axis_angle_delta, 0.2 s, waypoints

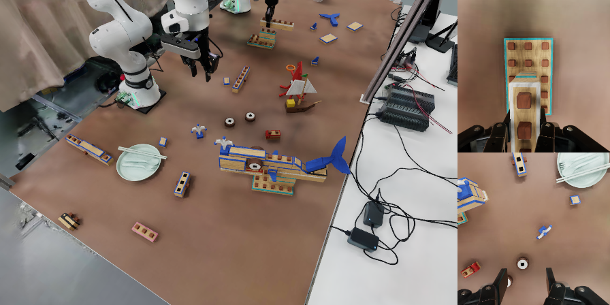R 412 -592 351, 0 0 -100, -100 -1 0, 51. L 336 224 127, 0 -1 -100, -16 99 -1, 32. Camera 838 -1160 901, -28 50 -82, 88 48 -1

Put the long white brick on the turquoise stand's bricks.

right position: 0.0 0.0 0.0
left position: 0.5 -0.4 -1.4; rotation: 0.55 -0.39 0.74 0.4; gripper: 0.0
